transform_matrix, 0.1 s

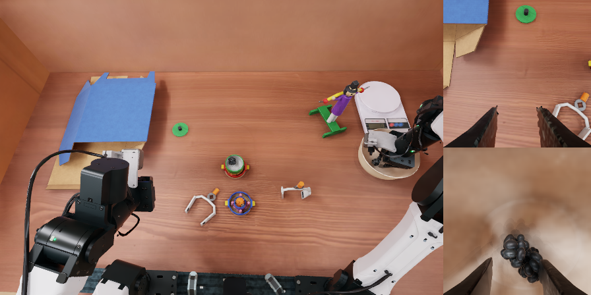R 366 -457 37, 2 6 -100, 95 -30 0, 39. L 226 223 208, 64 0 -77, 0 -100 0, 33. Camera 49 6 752, 44 5 -90, 3 -100 -4
right matrix: 0.300 0.954 0.017 0.366 0.952 -0.301 0.060 -0.457 0.062 -0.002 -0.998 0.037; gripper: 0.039
left matrix: 0.768 0.004 0.641 0.226 0.003 -1.000 0.003 0.223 0.641 0.000 -0.768 0.208; gripper: 0.033

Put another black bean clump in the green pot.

right matrix: 0.286 0.958 0.025 0.368 0.954 -0.287 0.086 -0.450 0.090 -0.001 -0.996 0.027; gripper: 0.038
left matrix: 0.768 0.004 0.640 0.226 0.003 -1.000 0.003 0.223 0.640 0.000 -0.768 0.208
